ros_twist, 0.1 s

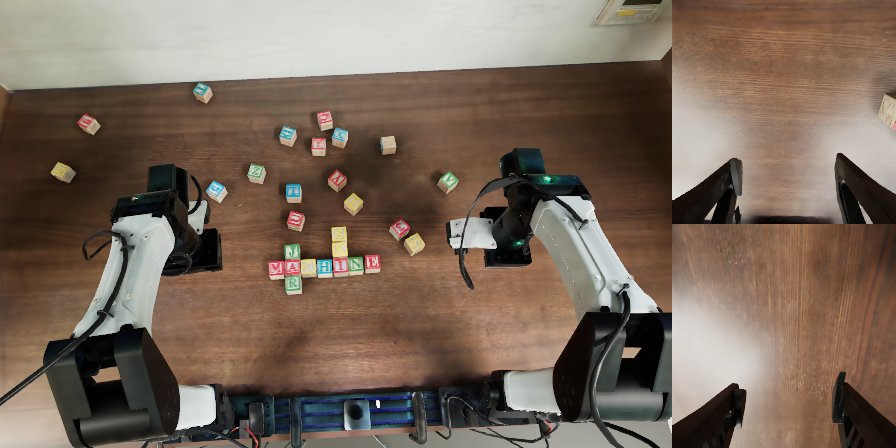R 268 -259 107, -1 0 -100, 100 -4 -1, 58. L 265 272 105, -1 0 -100, 9 -100 0, 59. Camera 22 31 908, 36 -1 -93, -4 -100 -1

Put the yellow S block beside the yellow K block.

finished: true
